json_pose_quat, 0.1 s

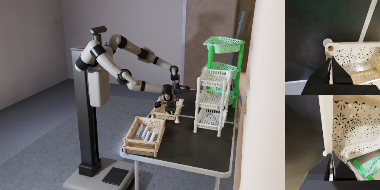R 515 45 63, 4 34 -94, -10 94 34, 3. L 487 331 66, 19 -18 -97, 13 -97 20, 3. Camera 918 -1653 842, -32 88 -34, 94 34 0
{"right": {"position": [0.515, 0.045, 0.063], "rotation": [0.027, -0.044, 0.984, 0.172], "gripper": 0.003}, "left": {"position": [0.487, 0.331, 0.066], "rotation": [0.095, 0.989, 0.075, 0.088], "gripper": 0.003}}

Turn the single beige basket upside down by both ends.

{"right": {"position": [0.517, 0.046, 0.067], "rotation": [0.034, -0.046, 0.984, 0.171], "gripper": 0.000}, "left": {"position": [0.490, 0.333, 0.068], "rotation": [0.097, 0.988, 0.078, 0.093], "gripper": 0.000}}
